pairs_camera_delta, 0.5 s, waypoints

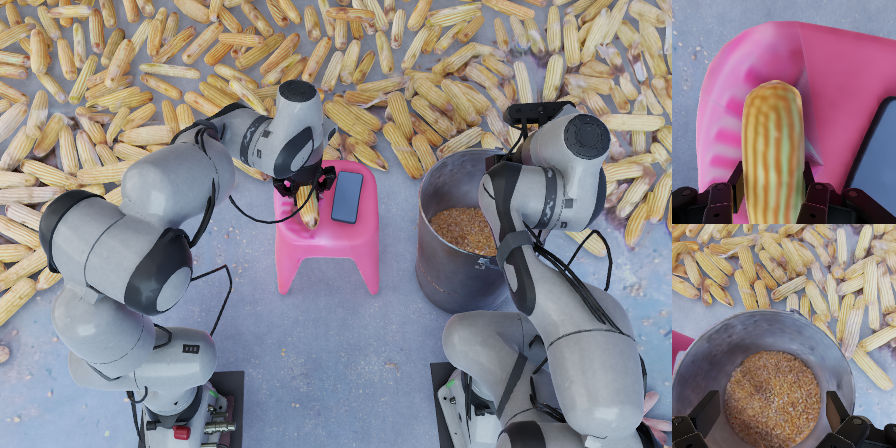R 364 -117 1239, 0 3 100, 100 -5 0, 88. L -69 -60 1407, 1 52 85, 98 -15 9, 47. Camera 1521, -1 -51 -86

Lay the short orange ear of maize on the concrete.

L: position x=+0 y=+0 z=-1 rotation rx=+0.9 ry=+0.1 rz=+0.1 grip=-40
